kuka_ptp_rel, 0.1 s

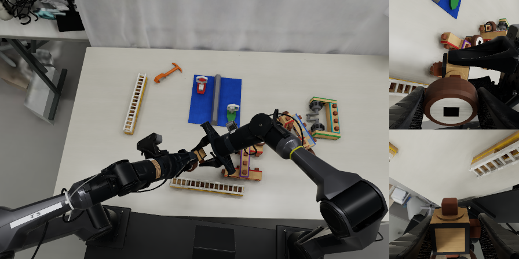R joints 36 98 -63 55 56 48, 207 31 186, -19 69 -69, -73 -57 -37, 42. L joints -53 59 -35 2 25 -77, 177 68 220, 44 -57 -70, 21 -69 69, 51. Camera -38 35 950, 39 3 -92, 11 -99 2

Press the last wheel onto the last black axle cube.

R: GRIP(0.0)
L: PTP_REL {A1 0.03, A2 0.02, A3 -0.07, A4 -0.06, A5 0.07, A6 0.08}
L: GRIP(10.1)
